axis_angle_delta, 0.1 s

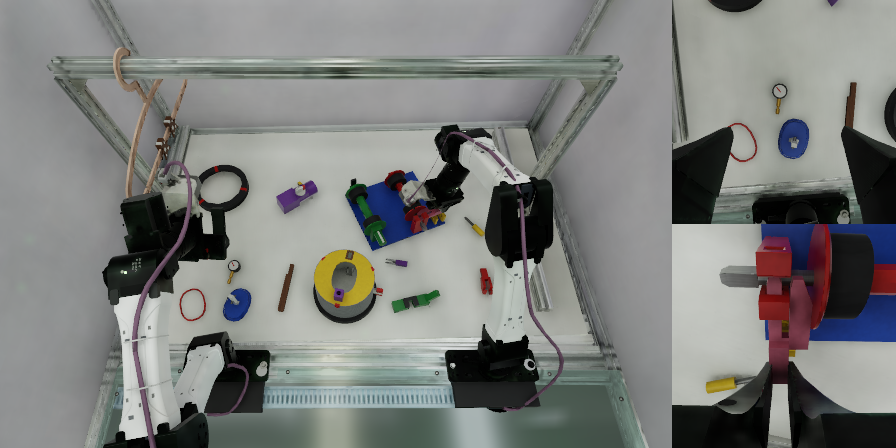R 398 -239 76, -10 24 -97, 93 37 0, 13. L 218 312 270, 74 -6 -67, -8 -100 0, 89. Camera -167 16 969, 51 3 -86, -1 -100 -4

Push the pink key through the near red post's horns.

right position: 0.0 -0.3 0.2; rotation: -0.52 -0.37 -0.77 1.4; gripper: 0.0
left position: 0.0 0.0 0.0; gripper: 9.0
